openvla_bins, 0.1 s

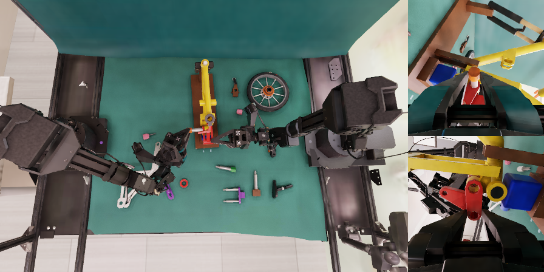R 33 17 699, -100 6 -4, -3 7 100, 19. L -57 -12 694, 43 -78 46, 0 -51 -86, 15. Camera 793, 2 -22 -97

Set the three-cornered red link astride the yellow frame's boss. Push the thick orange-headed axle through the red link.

128 128 128 128 128 128 0 129 128 128 128 128 128 0
